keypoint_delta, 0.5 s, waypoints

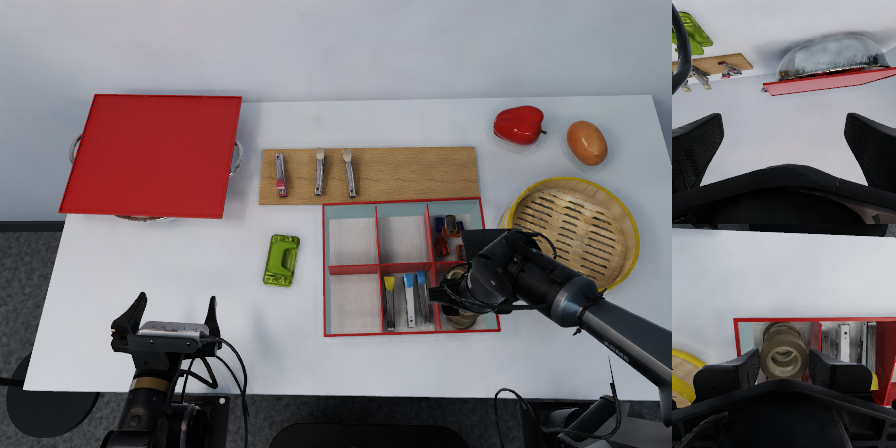R 169 765 174, -1 100 0, -100 -1 -2, 50. L -282 709 168, -1 37 93, -99 -12 4, 100. Camera 854, -5 92 38, 100 5 0

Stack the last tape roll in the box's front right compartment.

R502523500459499497541500499 L510465525520557479503541468
